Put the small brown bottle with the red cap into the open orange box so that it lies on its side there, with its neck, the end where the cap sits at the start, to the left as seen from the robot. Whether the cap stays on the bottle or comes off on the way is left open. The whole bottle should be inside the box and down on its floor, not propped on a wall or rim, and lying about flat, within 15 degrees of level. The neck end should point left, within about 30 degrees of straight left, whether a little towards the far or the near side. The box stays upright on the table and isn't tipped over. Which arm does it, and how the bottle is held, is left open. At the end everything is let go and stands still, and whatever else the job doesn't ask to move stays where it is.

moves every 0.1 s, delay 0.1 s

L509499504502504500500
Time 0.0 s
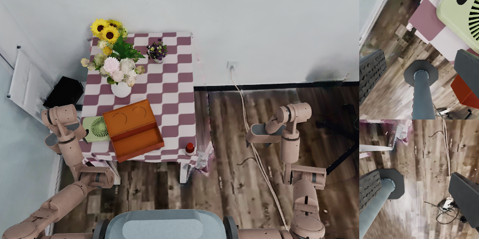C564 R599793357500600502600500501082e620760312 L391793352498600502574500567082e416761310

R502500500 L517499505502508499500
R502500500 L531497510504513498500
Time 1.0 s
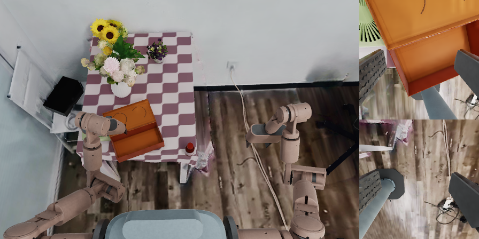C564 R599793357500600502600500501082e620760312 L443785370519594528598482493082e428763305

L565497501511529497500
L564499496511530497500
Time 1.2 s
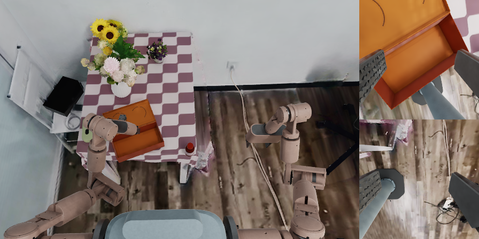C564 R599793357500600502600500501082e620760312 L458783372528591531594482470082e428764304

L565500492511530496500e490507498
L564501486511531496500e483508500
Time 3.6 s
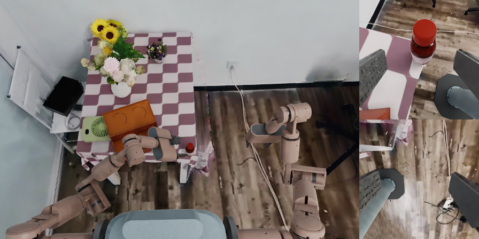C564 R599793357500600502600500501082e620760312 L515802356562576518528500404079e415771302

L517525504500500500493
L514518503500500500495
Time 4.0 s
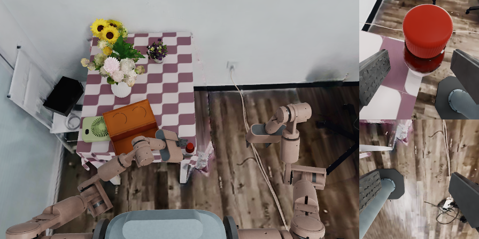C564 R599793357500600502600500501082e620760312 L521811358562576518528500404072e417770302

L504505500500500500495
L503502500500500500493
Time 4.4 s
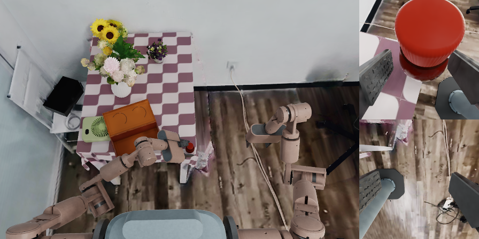C564 R599793357500600502600500501082e620760312 L523812357562576518528500404063e418770302

L499501500500500501493
L499500501500500500493
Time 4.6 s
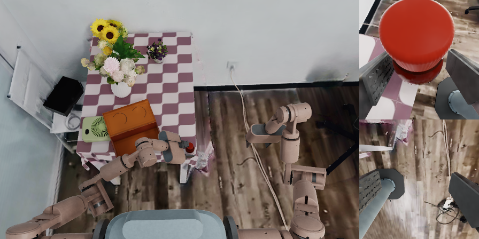C564 R599793357500600502600500501082e620760312 L523812357562576518528500404059e418770302

L500500500500500500493
L500501500500500500493
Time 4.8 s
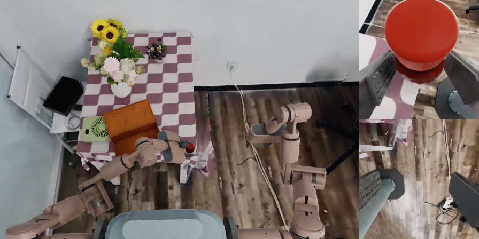C564 R599793357500600502600500501082e620760312 L523812358562576518528500404054e418770302

L500500500500500500493
L500500500500500500493
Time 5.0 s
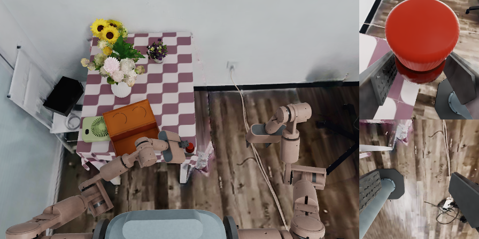C564 R599793357500600502600500501082e620760312 L523812358562576518528500404049e418770302

L500500500500500500493
L500500500500500500493
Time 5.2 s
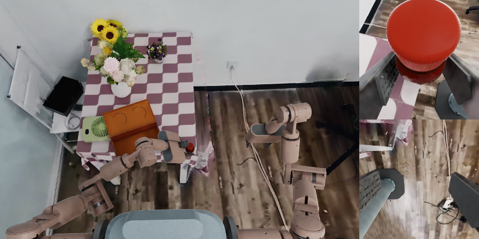C564 R599793357500600502600500501082e620760312 L523812358562576518528500404046e418770302

L500500500500500500493
L500500500500500500495
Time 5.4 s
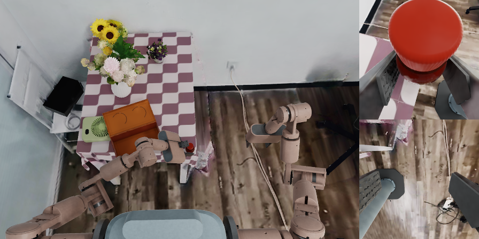C564 R599793357500600502600500501082e620760312 L523812358562576518528500404045e418770302

L500492500500500500495
L500484500500500500506
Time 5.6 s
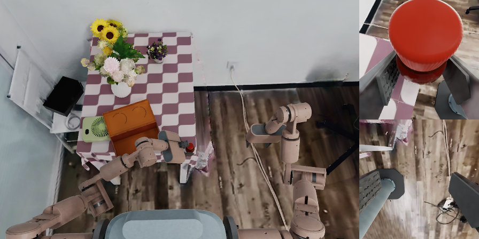C564 R599793357500600502600500501082e620760312 L522812358562577518528500404045e418770303

L498473501496494499500
L496466501491487497500
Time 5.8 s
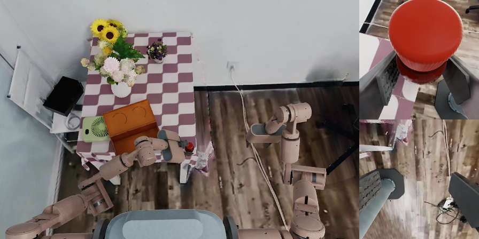C564 R599793357500600502600500501082e620760312 L521808357561577518532497405045e418769303

L493469502482477496500
L490475503475469494500e508495503
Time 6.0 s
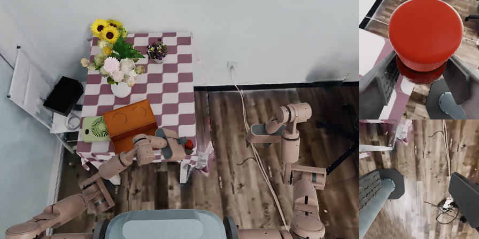C564 R599793357500600502600500501082e620760312 L520801358560578518547484413045e420768304

L485480504474467494500e502496503
L480483506475467495500
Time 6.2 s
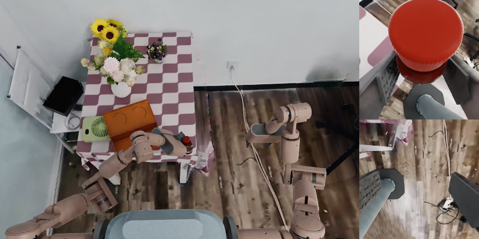C564 R599793357500600502600500501082e620760312 L517796358560578518566464434045e422767304

L476485507475466494500
L474487507475466494500e498500500
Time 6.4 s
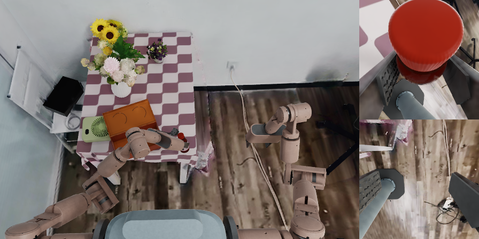C564 R599793357500600502600500501082e620760312 L512793361559579519578451461045e423767303

L468491508474466494500e491500503
L464493510475467494500
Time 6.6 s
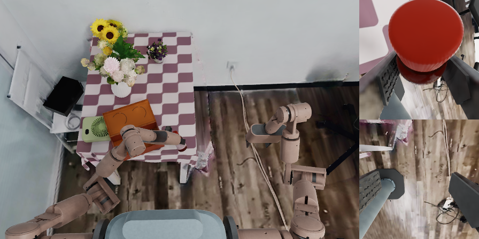C564 R599793357500600502600500501082e620760312 L506791361558579518581442493045e423768303

L461496511475465494500
L460497510475465495500e491502500
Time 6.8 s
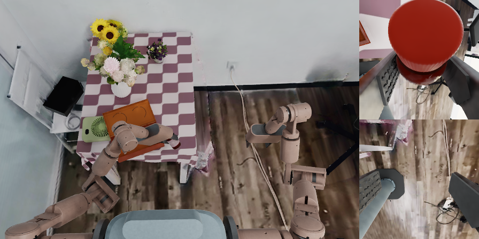C564 R599793357500600502600500501082e620760312 L497790364557580518576440526045e422768303

L459500511476465495500e485501503
L456503512477465495500
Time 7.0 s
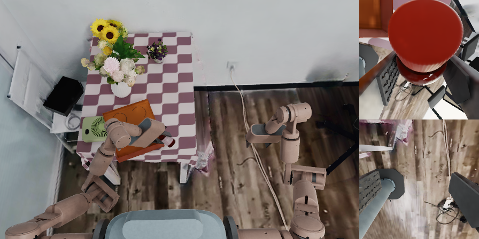C564 R599793357500600502600500501082e620760312 L488790365556581517562445556045e420769302

L457505511476464494500
L460506510476464494500e491501500
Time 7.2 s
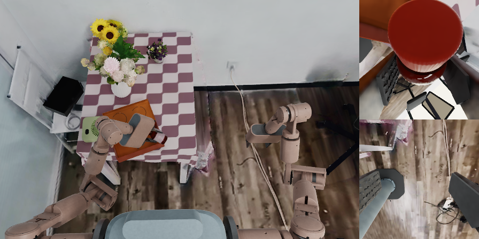C564 R599793357500600502600500501082e620760312 L478791368554582518541455580045e419769302

L465509509476464494500e489501501
L468511509477465495500
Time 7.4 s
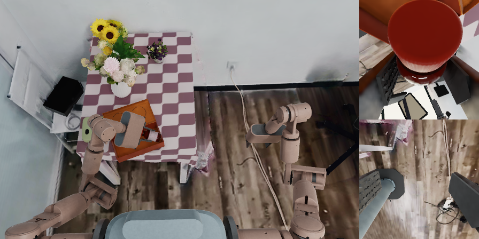C564 R599793357500600502600500501082e620760312 L472793369554582518514470594045e418769302

L478510506480469496500
L487510503483474496500
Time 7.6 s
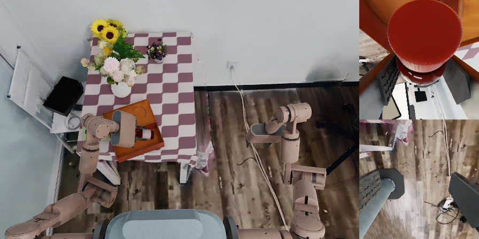C564 R599793357500600502600500501082e620760312 L465796371552584518489486598045e419769301

L495507502488482497500e492503499
L499505501492487498500e484504501
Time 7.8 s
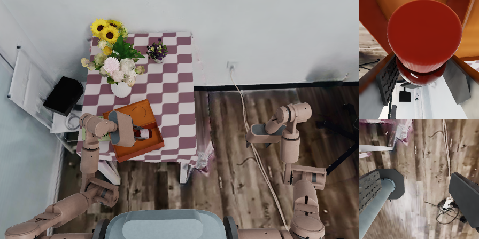C564 R599793357500600502600500501082e620760312 L465797371553583517474497596045e418770301

L497504500497494500500
L499502500
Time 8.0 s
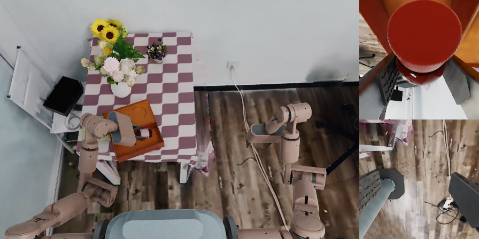C564 R599793357500600502600500501082e620760312 L464797372552584518468499595045e417770301

hold
hold
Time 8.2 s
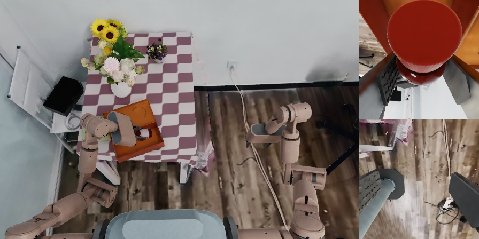C564 R599793357500600502600500501082e620760312 L464797372552584518468499595045e416770301

L500507500
L500514499
L499525499e480510492
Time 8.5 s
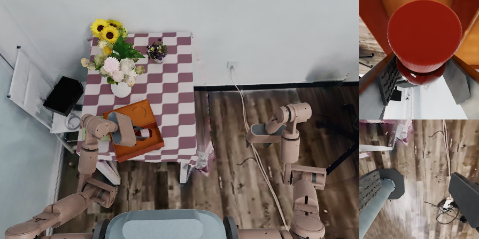C564 R599793357500600502600500501082e620760312 L465800372552583518468499595045e415771300

L499533499e475512490
L497532498
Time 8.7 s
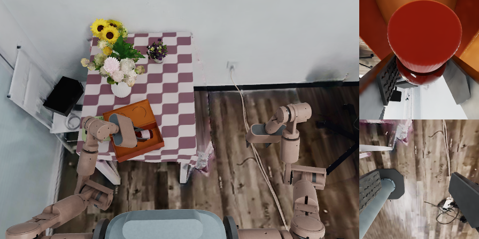C564 R599793357500600502600500501082e620760312 L464806372552583519468499595045e411773298

L499528498
L499521499
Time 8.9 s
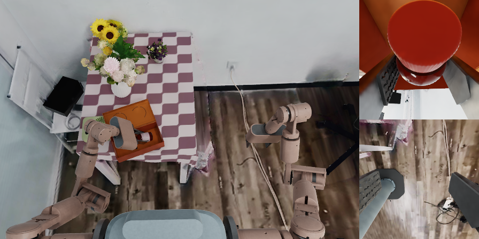C564 R599793357500600502600500501082e620760312 L465812372552583518468499595045e409775296

L497515499e483503498
L496510499e480502500
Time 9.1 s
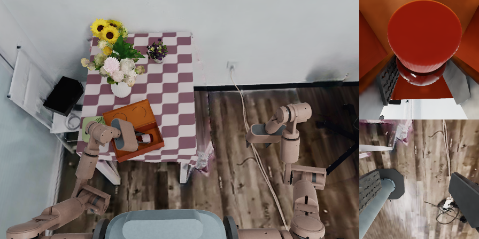C564 R599793357500600502600500501082e620760312 L464815372552583518468499595045e407776295

L495509499
L496507499
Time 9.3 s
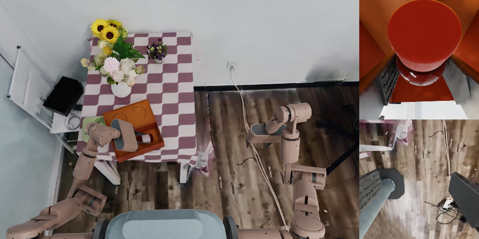C564 R599793357500600502600500501082e620760312 L464816372553583519469498595046e404776295

L497506498
L498504499e492500501
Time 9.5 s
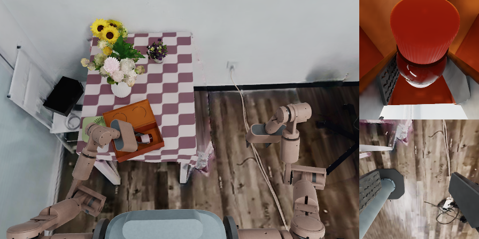C564 R599793357500600502600500501082e620760312 L464817372553583519468498595046e403777294

L498503499e492499502
L498502499
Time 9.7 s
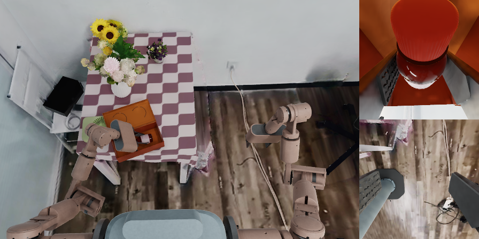C564 R599793357500600502600500501082e620760312 L464817372553583519469498595046e402777294

L499502499
L499502499
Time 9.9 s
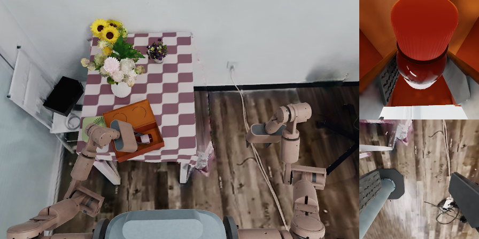C564 R599793357500600502600500501082e620760312 L464817372553583519468498595046e402777294

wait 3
L499501499499500500519
L499501499499500500519
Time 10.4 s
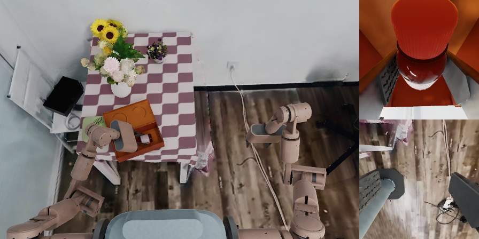C564 R599793357500600502600500501082e620760312 L463818371552583518468499595057e402777294

L500500500500500500508
hold
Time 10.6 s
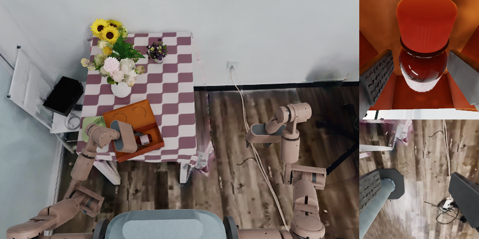C564 R599793357500600502600500501082e620760312 L463818371552583518469499595064e402777294

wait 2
L499492500
L498484499
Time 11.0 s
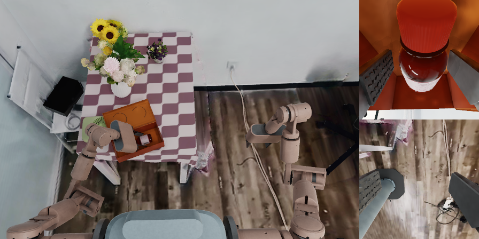C564 R599793357500600502600500501082e620760312 L463818370552584517469500595064e402776295

L495472499
L493463499
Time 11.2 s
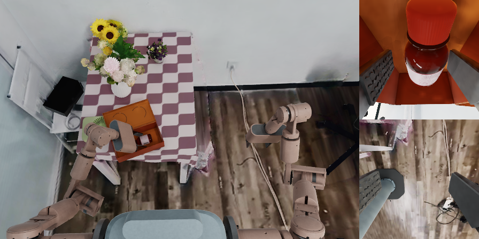C564 R599793357500600502600500501082e620760312 L462813369552584517469500595064e402775296

L487454500
L482450501
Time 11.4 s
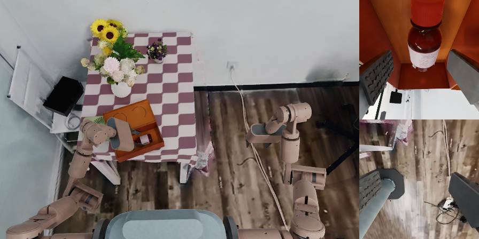C564 R599793357500600502600500501082e620760312 L460804369552584517469500595064e401773299

L478459503501500500518
L477469504501500500518
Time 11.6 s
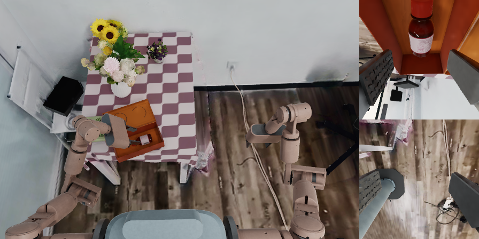C564 R599793357500600502600500501082e620760312 L455794369552584517469500595077e399770303

L481480504500500500506
L486487504e502494506
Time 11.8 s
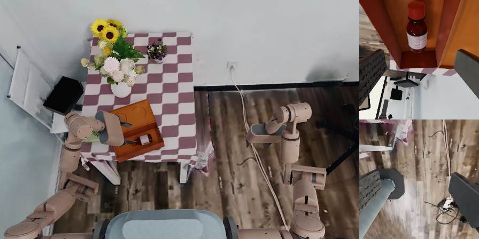C564 R599793357500600502600500501082e620760312 L451790370552584517469500595082e397768305

L493495502e506499502
L499498501
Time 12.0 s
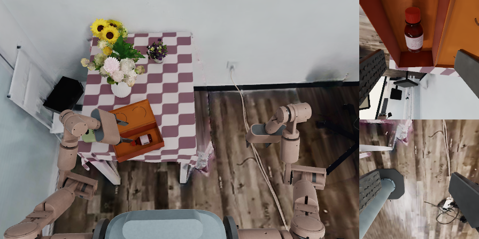C564 R599793357500600502600500501082e620760312 L448789371552584518468500595082e397767306

hold
hold
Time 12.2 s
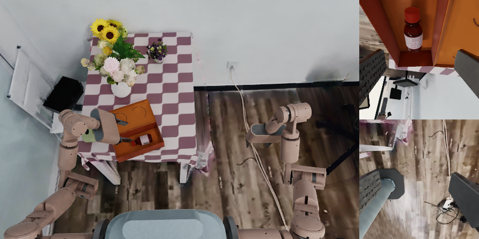C564 R599793357500600502600500501082e620760312 L449789370552584517468500595082e398767306

hold
hold
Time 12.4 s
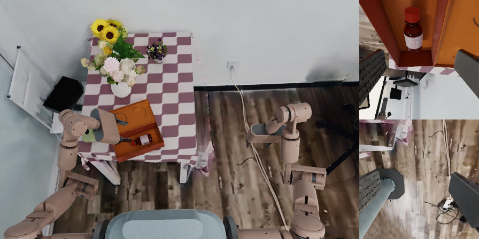C564 R599793357500600502600500501082e620760312 L449789370552584517468500595082e398767306

hold
hold
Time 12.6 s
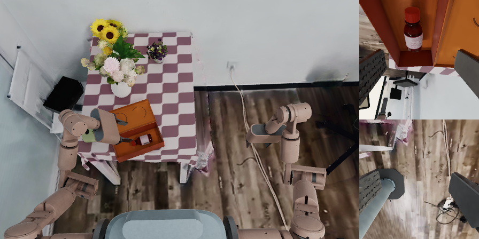C564 R599793357500600502600500501082e620760312 L449789370552584517468500595082e398767306

hold
hold
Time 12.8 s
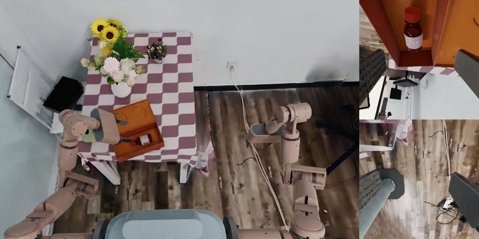C564 R599793357500600502600500501082e620760312 L449789370552584517468500595082e398767306

hold
hold
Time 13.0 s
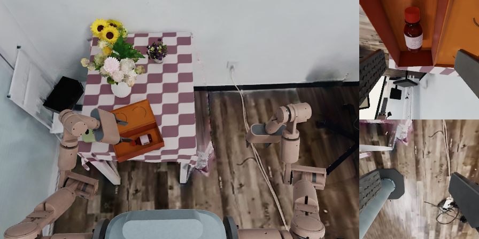C564 R599793357500600502600500501082e620760312 L449789370552584517468500595082e398767306

hold
hold
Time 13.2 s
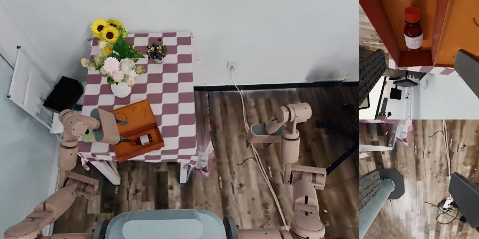C564 R599793357500600502600500501082e620760312 L449789370552584517468500595082e398767306

done
